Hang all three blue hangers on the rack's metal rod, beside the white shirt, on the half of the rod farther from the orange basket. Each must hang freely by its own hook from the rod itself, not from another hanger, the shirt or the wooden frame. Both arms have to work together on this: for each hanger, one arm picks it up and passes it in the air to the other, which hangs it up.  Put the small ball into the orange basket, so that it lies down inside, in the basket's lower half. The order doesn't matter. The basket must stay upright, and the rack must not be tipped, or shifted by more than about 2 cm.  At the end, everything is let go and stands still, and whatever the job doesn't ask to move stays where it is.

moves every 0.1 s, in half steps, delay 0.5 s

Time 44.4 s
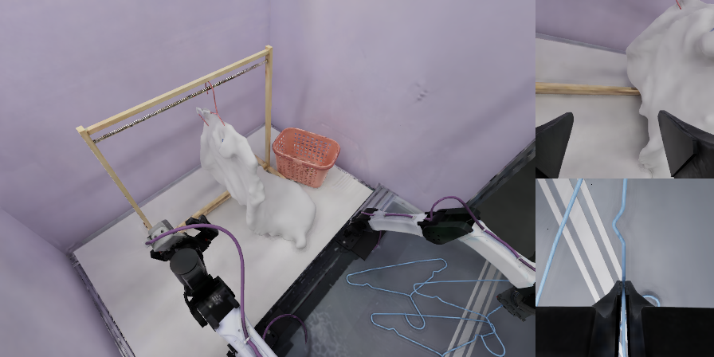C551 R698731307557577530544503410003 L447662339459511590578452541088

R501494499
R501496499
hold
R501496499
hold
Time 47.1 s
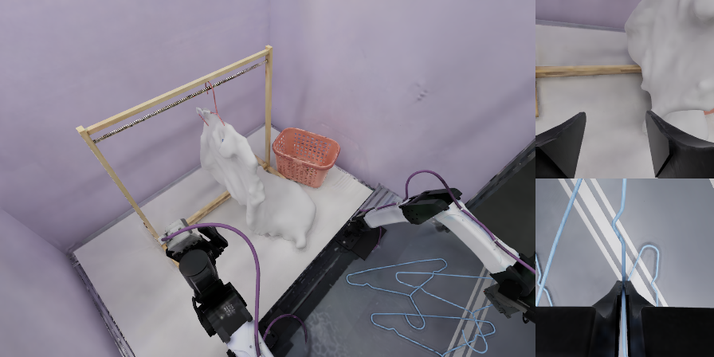C551 R678713302568571518528497404003 L457662333465522591584464541061

R428472497493518481498 L553512463470518501500
R428470494492518480498 L552516464470518498500
R427474496490520481498 L549518467468520495500
R427476493489520483498 L549518470469520494500
R427480493486520483498 L549518470468520492500
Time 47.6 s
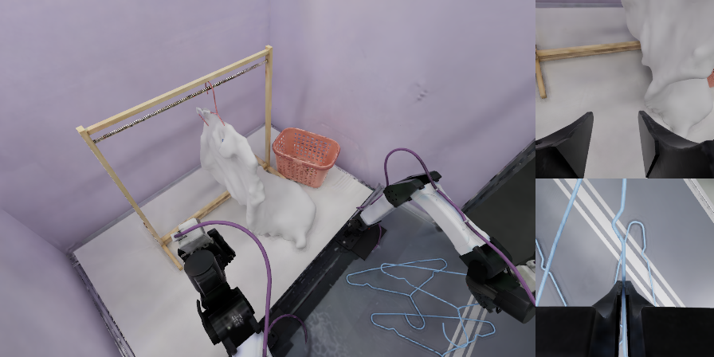C551 R662701300577564503514488402003 L465661327471533590588473539045

R427482490486520483498 L550516471469520491500
R424488490485522484498 L550514468469520491500
R422490489485522487498 L547512468469518491500
R422494489485522487498 L533514474475512494500
R422494489483524488498 L519514479483506497500
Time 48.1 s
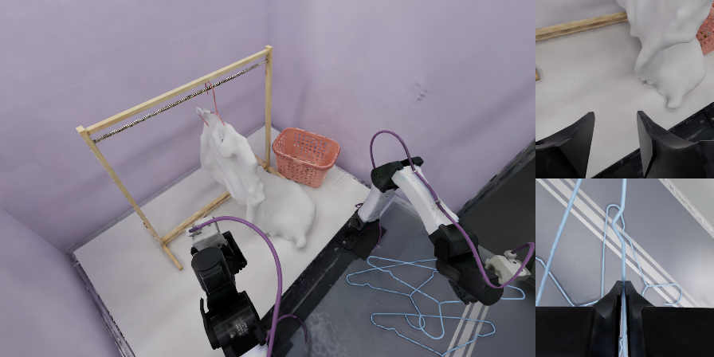C551 R646692298581557484497477403003 L475660322482545587592476531044

R420500489482524490498 L506514483489500497500
R418502487483524491498 L502508487493498498500
R417502486482524493498 L502506490
R417506483483524494498 L502504493
R415512484483524494498 L502502493
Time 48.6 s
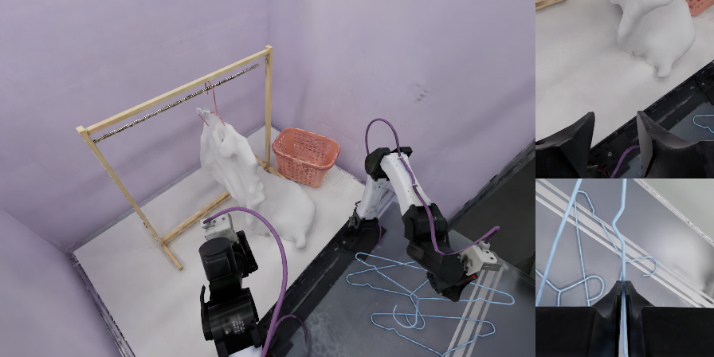C551 R629685296579548462478464409003 L484661318496557582595477521044

R414512486485524495498 L501498496
R414512486483524497498
R414512486482524498498
R413514487482524498498
R410514487483524500498
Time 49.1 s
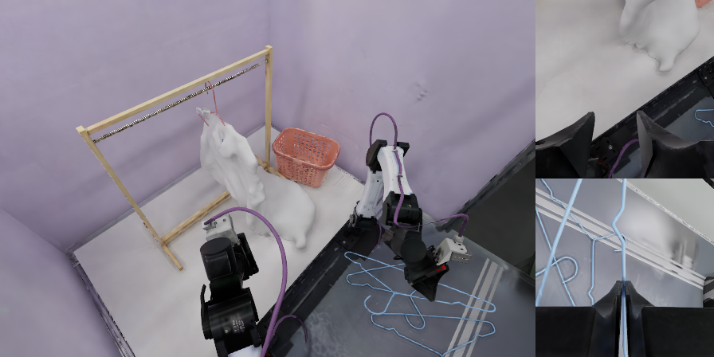C551 R611682295570540441460453421003 L484662317496561579595477523044

R407512487482524501498
R408512488483522502498
R407512493482522504498
R408510494483522505498
R408510497481520507498
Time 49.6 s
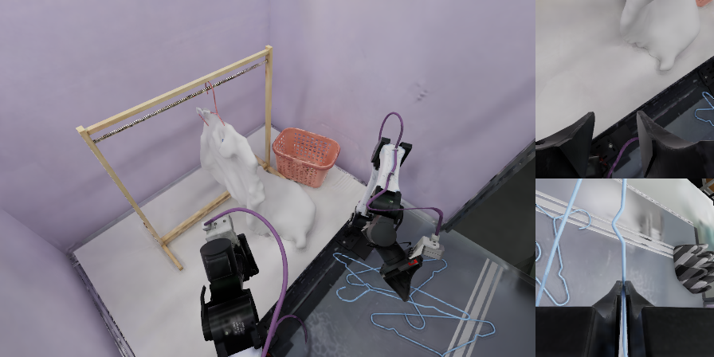C551 R595681294557533425448445435003 L484662316495561579595477523044

R407510498481520507498
R405510500481520510498
R404512501483520511498
R402512500484518512498
R401516498486518511498
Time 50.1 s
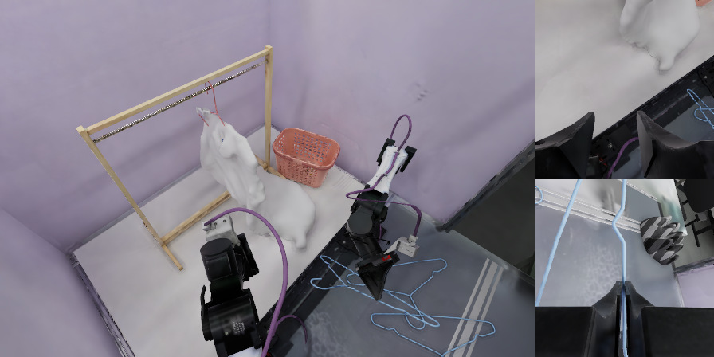C551 R576680293541526412439436453003 L484662316496561579595477523044

R400520499487518512498
R400520502487518512498
R399518505487518515498
R398514506487518518498
R398516509487516518498
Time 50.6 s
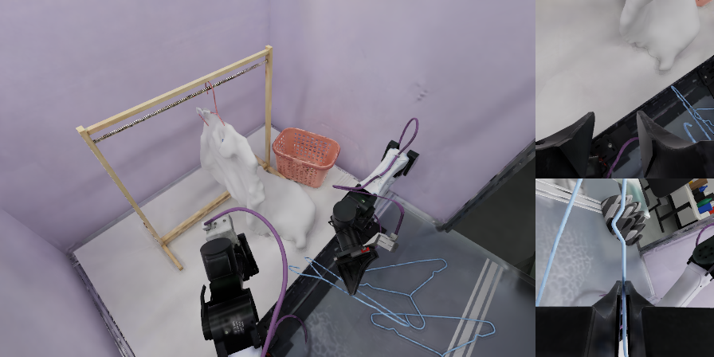C551 R556675295523516404440425473003 L484662316496561579595477523044

R398516512487516521498
R396514514488518522498
R398512515488518525498
R399508516488518528498
R396504519488518531498
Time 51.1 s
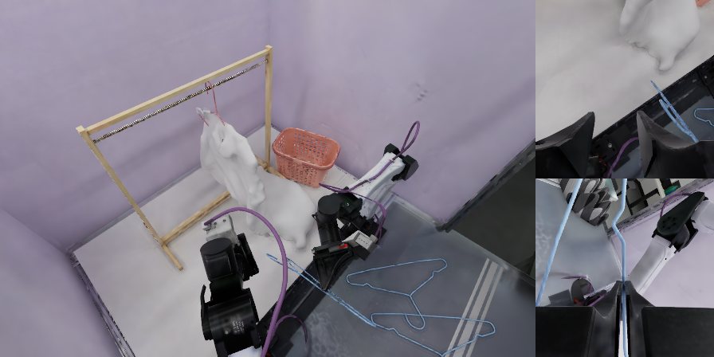C551 R538673297508508401446417489003 L484662316496561579595477523044

R401500521488518531498
R409494521491516531498
R423488518491514531498
R445486512492510524498
R452494510493508521498
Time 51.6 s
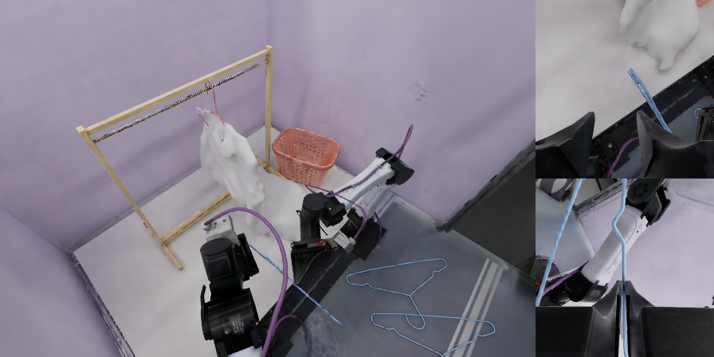C551 R520673300497501400455411501003 L484662316496561579595477523044

R455500510495508518498
R452506510495510515498
R453508512498510513498
R457508510498508513498
R457508510497510511498
